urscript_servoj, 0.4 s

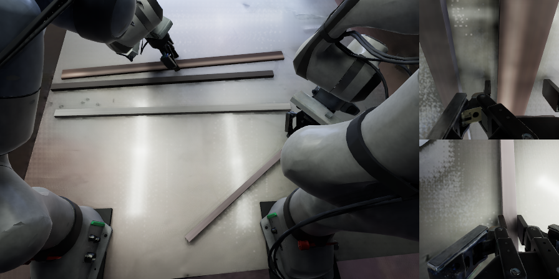R joints -31 3 12 -164 21 141 13, 236 -326 18, -30 36 -88, 78 63 -1, 19. L joints -41 41 25 -106 -64 137 113, 606 38 14, 4 -40 -92, 99 10 0, 67. Camera -124 -38 706, 49 -4 -87, -5 -100 2
servoj([-0.5415, 0.0590, 0.2140, -2.8539, 0.3668, 2.4577, 0.2260]) # right
rq_move(200) # right
servoj([-0.7172, 0.7118, 0.4394, -1.8553, -1.1127, 2.3976, 1.9694]) # left
rq_move(62) # left

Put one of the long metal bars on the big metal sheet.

servoj([-0.5381, 0.0590, 0.2101, -2.8539, 0.3704, 2.4580, 0.2234]) # right
rq_move(255) # right
servoj([-0.7165, 0.7025, 0.4386, -1.8649, -1.1163, 2.3968, 1.9750]) # left
rq_move(178) # left
